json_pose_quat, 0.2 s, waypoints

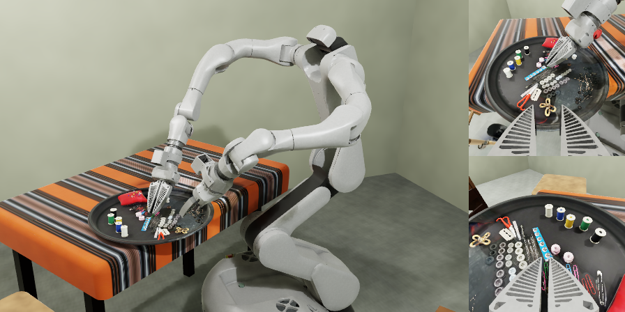R 685 53 26, 47 47 -74, 71 -71 0, 10. L 603 250 101, 29 -60 -74, -90 -44 0, 47. Camera 985 1677 826, -33 -88 -34, -94 35 0
{"right": {"position": [0.685, 0.053, 0.026], "rotation": [0.139, -0.863, -0.357, -0.329], "gripper": 0.010}, "left": {"position": [0.603, 0.250, 0.101], "rotation": [0.190, 0.791, -0.495, 0.304], "gripper": 0.047}}

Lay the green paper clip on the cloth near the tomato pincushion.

{"right": {"position": [0.684, 0.052, 0.022], "rotation": [0.138, -0.863, -0.357, -0.329]}, "left": {"gripper": 0.048}}
